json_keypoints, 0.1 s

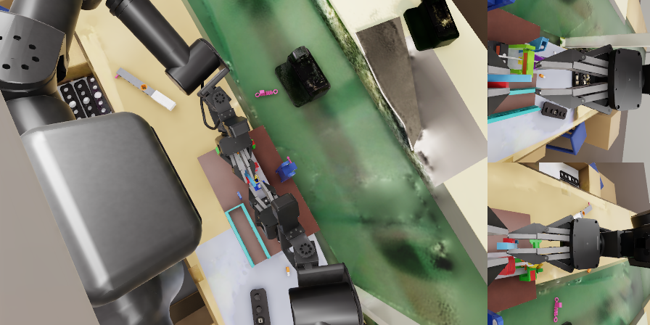R 253 -33 243, -2 82 -57, 99 -4 -10, 25. L 248 19 210, -8 -90 -43, -99 4 11, 14. Camera 192 -67 973, 8 16 -98, 88 -48 0
{"right": {"points": [255.2, -132.2, 310.6, 230.4, -32.4, 244.8, 274.7, -34.3, 240.3]}, "left": {"points": [257.6, 127.0, 262.0, 230.7, 19.8, 212.2, 264.7, 18.4, 208.6]}}

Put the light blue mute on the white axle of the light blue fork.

{"right": {"points": [254.3, -126.1, 304.9, 232.4, -26.4, 238.8, 270.9, -28.1, 234.9]}, "left": {"points": [257.6, 127.1, 262.0, 237.6, 19.6, 211.5, 257.8, 18.8, 209.3]}}
